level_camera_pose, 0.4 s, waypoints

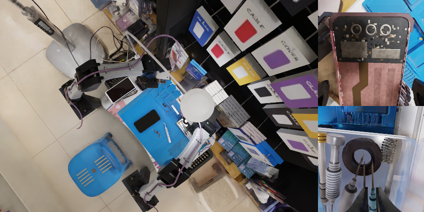R 186 1163 -43, -11 99 2, 75 7 66, 8. L -31 1128 215, 7 100 -1, -1 -1 -100, 88. Camera 1195, 0 100 5, 100 0 0
R546791239489599502575507566008 L492782304507600499499499400088

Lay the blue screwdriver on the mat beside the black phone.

R547792240490599502574506566008 L492782304507600499499499400089
